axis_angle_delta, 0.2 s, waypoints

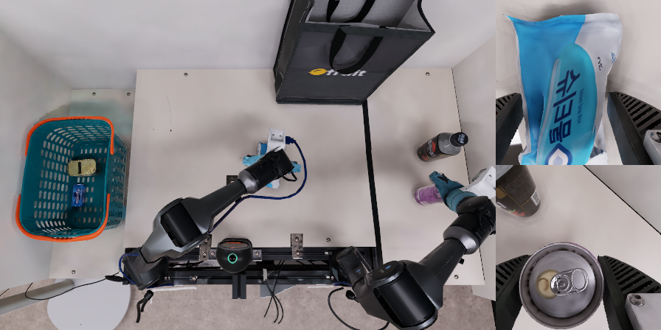R 200 -553 271, 32 -35 -88, -74 -67 0, 57. L 294 -65 175, 19 1 -98, -15 -99 -3, 77. Camera 103 1 1095, 21 0 -98, -1 -100 0

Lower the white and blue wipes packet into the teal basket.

right position: 0.0 0.2 -0.6; rotation: 0.80 0.40 0.45 1.1; gripper: 9.4
left position: 0.2 -0.2 0.2; rotation: -0.99 0.06 0.13 0.9; gripper: 3.6
